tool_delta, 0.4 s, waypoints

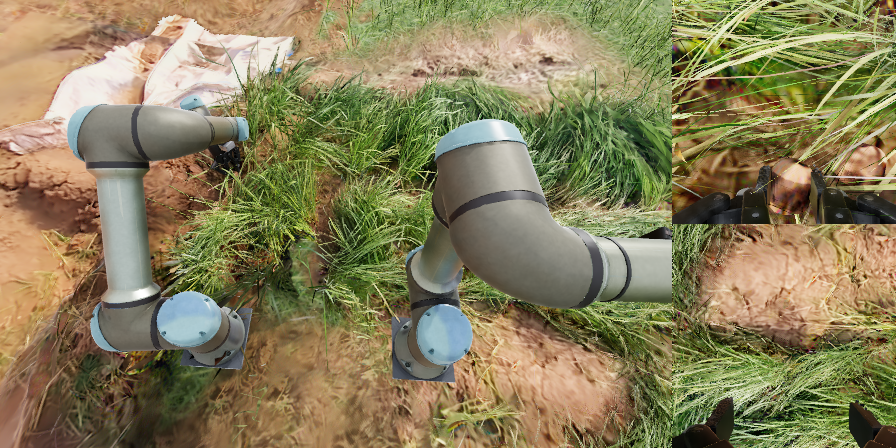R 700 663 270, 0 100 -1, -95 0 31, 87. L -389 1087 817, 28 93 -25, -53 -6 -84, 32. Camera 1142, 1 88 48, 100 -1 0

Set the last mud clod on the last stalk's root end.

R500500500500500500501 L500501504499500500526
